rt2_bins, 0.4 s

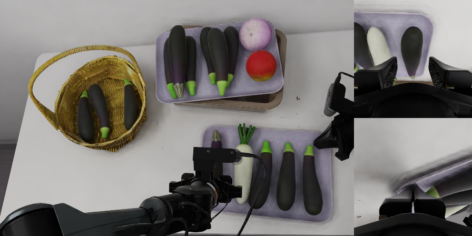R 322 -185 18, -5 61 -79, -90 31 30, 0. L 215 69 77, 44 -4 -90, 8 100 -1, 51. Camera 0 3 863, 42 16 -89, 3 -99 -17

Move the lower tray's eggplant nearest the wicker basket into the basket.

0 128 128 128 128 128 128 255 128 127 128 128 128 128 123
